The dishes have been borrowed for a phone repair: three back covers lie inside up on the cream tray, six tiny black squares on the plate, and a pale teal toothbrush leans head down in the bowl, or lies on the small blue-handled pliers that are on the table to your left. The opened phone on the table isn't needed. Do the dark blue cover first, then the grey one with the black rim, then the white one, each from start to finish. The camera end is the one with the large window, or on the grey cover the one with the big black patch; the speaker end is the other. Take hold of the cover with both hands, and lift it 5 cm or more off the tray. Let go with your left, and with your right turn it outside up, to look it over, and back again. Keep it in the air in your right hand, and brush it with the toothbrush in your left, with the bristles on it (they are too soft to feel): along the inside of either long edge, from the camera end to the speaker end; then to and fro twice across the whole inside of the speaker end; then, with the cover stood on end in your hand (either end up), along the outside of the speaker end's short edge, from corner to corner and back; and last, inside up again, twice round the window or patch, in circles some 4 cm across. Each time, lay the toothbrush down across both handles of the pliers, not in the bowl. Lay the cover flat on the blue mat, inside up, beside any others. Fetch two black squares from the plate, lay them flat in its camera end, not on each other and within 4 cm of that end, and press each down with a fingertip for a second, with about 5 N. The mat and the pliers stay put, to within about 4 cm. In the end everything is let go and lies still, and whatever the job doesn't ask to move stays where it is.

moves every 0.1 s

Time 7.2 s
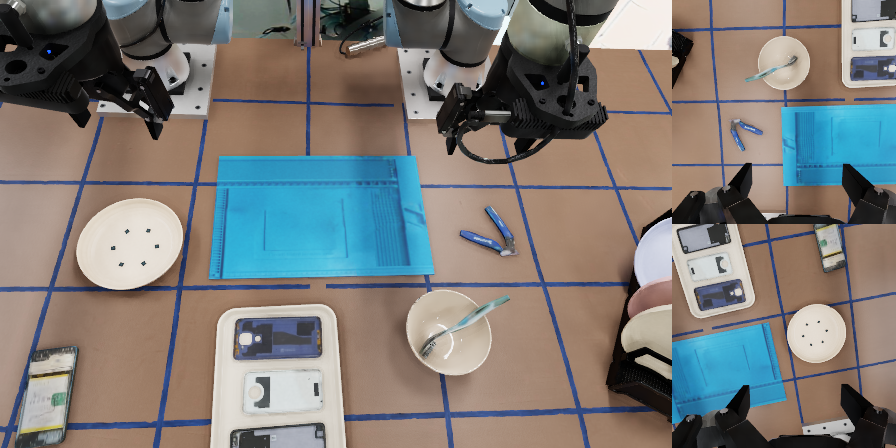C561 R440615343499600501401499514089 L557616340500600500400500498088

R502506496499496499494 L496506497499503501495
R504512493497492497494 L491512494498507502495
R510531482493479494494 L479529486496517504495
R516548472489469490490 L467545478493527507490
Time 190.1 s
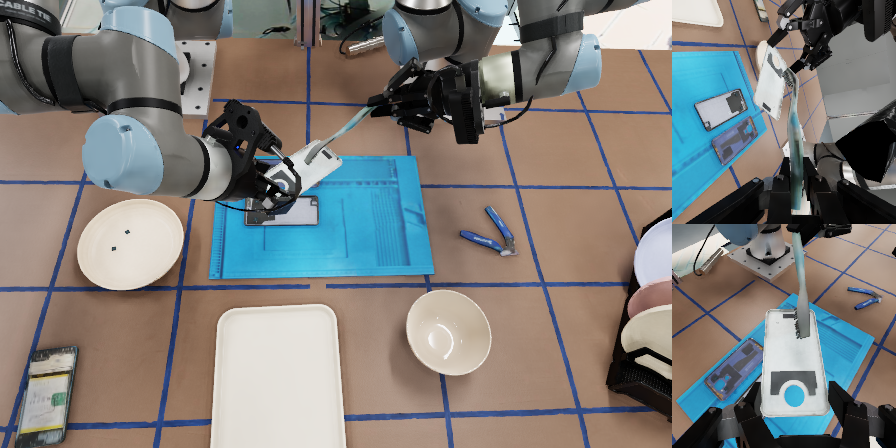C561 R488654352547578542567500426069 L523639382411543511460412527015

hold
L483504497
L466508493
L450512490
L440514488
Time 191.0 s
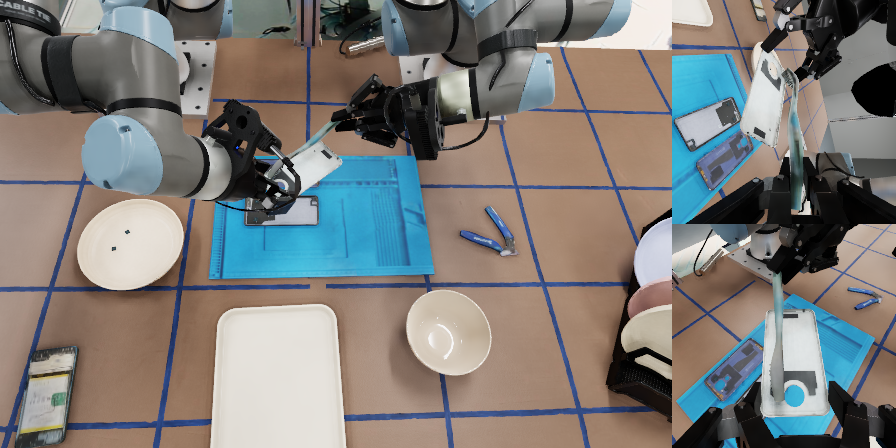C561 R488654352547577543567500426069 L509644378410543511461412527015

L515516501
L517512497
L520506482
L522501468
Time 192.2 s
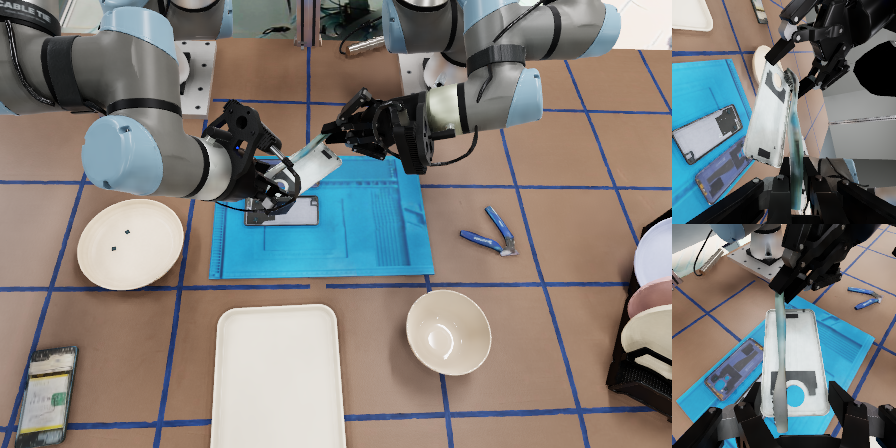C561 R488654352547577543567500426069 L505646374410543511461412526015

L533504523
L543507505
L535504483
L525500466
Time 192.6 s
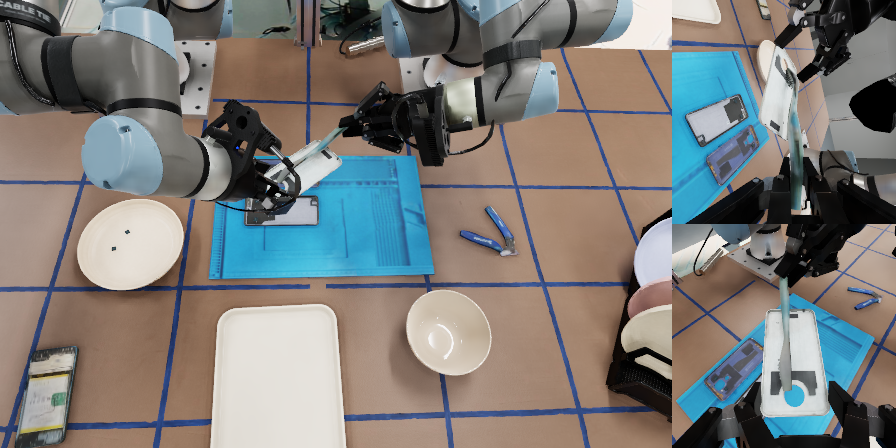C561 R488654352547578542567500426069 L513647377410543511461412526015

L502496461
L483494461
L467496479
L457499496
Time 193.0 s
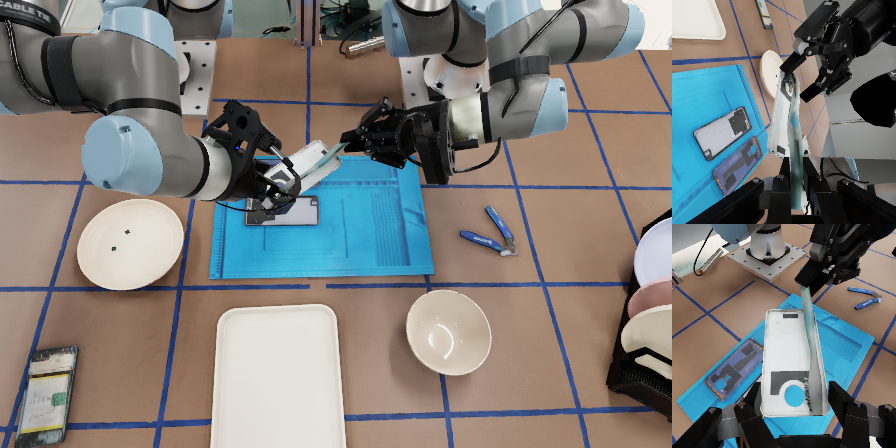C561 R488654352547578542567500426069 L511646368410543511461412526015

L464499518
L474499536
L498500541
L518501540
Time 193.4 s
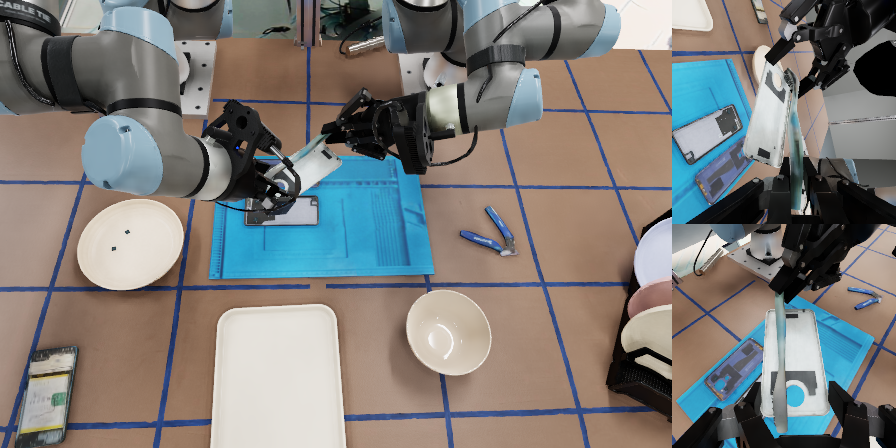C561 R488654352547578542567500426069 L505646374410543511461412526015

L533504523
L543507505
L535503483
L525499466
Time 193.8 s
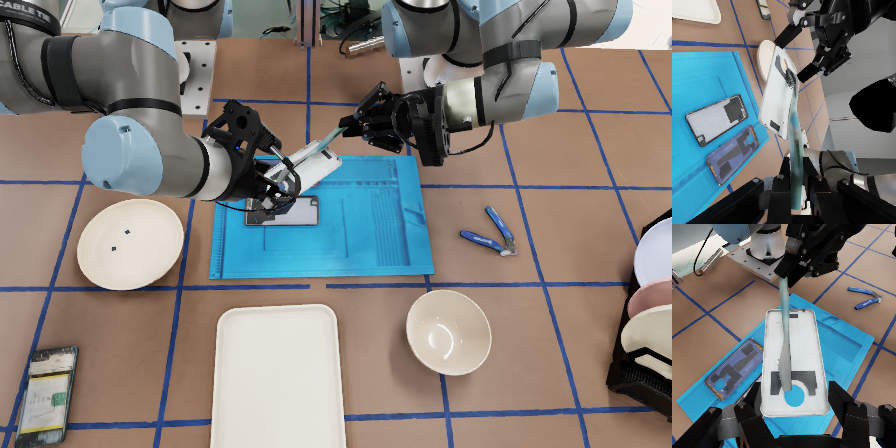C561 R488654352547578542567500426069 L513647377410543511461412526015

L503496461
L483496461
L466495479
L455493497
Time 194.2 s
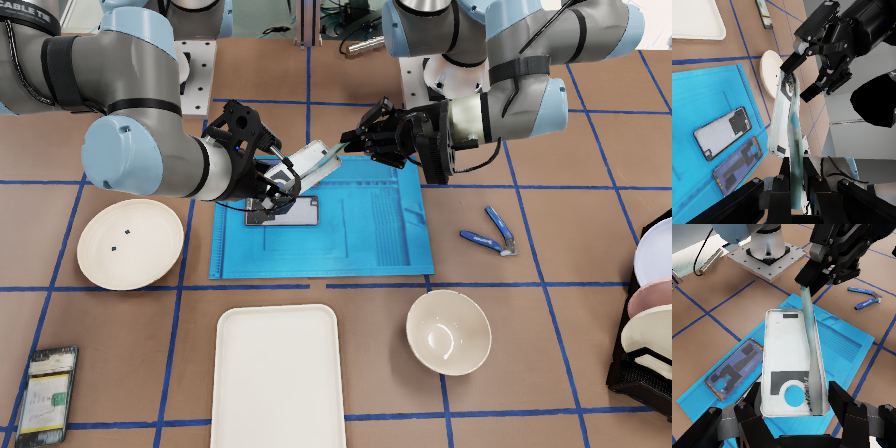C561 R488654352547578542567500426069 L511646368410543511461412526015

L466483517
L479473532
L500471530
L517473524
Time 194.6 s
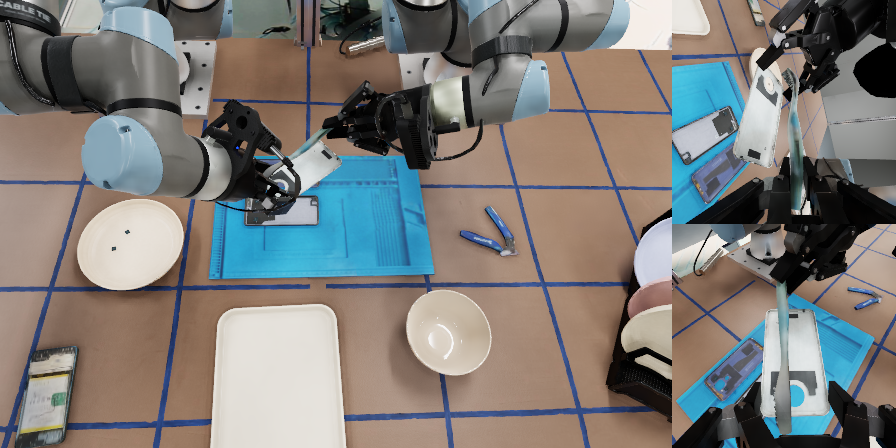C561 R488654352547578542567500426069 L505641373410543511461412526015

L515483513
L509492505
L503497501
hold
